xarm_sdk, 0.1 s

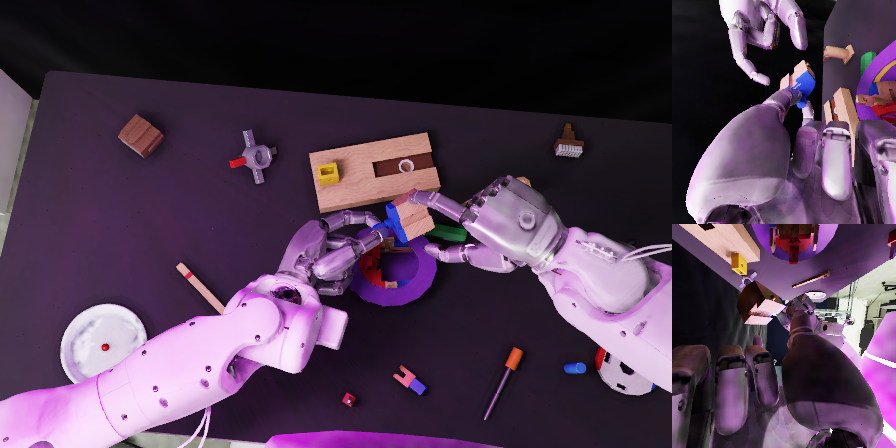R 450 -50 208, 19 70 -69, -68 -42 -60, 62, tips -55 -60 201, -52 -135 202, -24 -78 97, -4 -79 90, 16 -86 80. L 446 11 175, 41 -91 -9, 51 31 -80, 11, tips -40 90 190, -40 109 191, -24 82 99, -5 83 92, 16 87 82. Camera 238 50 953, 26 3 -97, 11 -99 0
right.set_servo_cartesian([450.2, -50.5, 208.0, -138.9, 23.1, -39.2])
right.set_gripper_position(557)
right.move_thumb(-55.3, -59.8, 201.1)
right.move_index(-51.7, -134.9, 201.5)
right.move_middle(-24.5, -78.1, 96.7)
right.move_ring(-3.5, -79.3, 90.3)
right.move_little(15.7, -86.0, 80.0)
left.set_servo_cartesian([445.8, 11.0, 175.3, -96.2, 36.3, -159.3])
left.set_gripper_position(94)
left.move_thumb(-39.7, 89.8, 190.5)
left.move_index(-40.0, 108.9, 191.1)
left.move_middle(-24.4, 81.7, 99.0)
left.move_ring(-4.6, 82.8, 92.3)
left.move_little(15.7, 87.2, 81.8)

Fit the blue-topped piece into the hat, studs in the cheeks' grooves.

right.set_servo_cartesian([455.4, -60.1, 214.3, -138.2, 23.0, -40.4])
right.set_gripper_position(583)
right.move_thumb(-55.2, -59.9, 201.1)
right.move_index(-51.7, -134.7, 201.5)
left.set_servo_cartesian([445.7, 11.0, 175.3, -96.1, 36.3, -159.2])
left.set_gripper_position(0)
